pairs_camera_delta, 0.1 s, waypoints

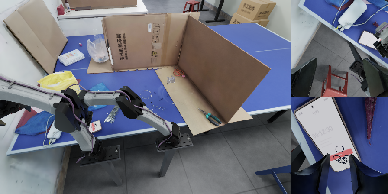R -355 166 848, -34 62 71, 4 -74 67, 37. L -526 74 555, -38 27 88, 71 -53 47, 87. Camera 793, 0 -67 -75

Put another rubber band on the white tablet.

R: position x=-5 y=-20 z=-23 rotation rx=+0.7 ry=-2.5 rz=+2.4 grip=+1 | L: position x=+1 y=+0 z=+0 rotation rx=-0.3 ry=+0.3 rz=+0.0
